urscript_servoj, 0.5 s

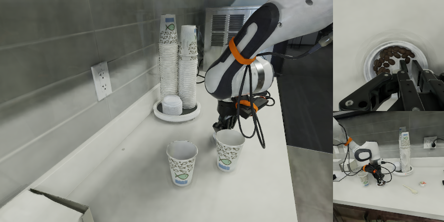R joints 39 31 -39 -124 34 145 -26, 555 -18 23, 0 -1 -100, -3 100 -1, 11. Camera 222 535 475, 68 -56 -47, -65 -76 -4
servoj([0.6760, 0.5360, -0.6840, -2.1708, 0.5955, 2.5321, -0.4459])
rq_move(222)

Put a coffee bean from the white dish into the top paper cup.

servoj([0.6781, 0.5289, -0.6886, -2.1718, 0.5896, 2.5299, -0.4436])
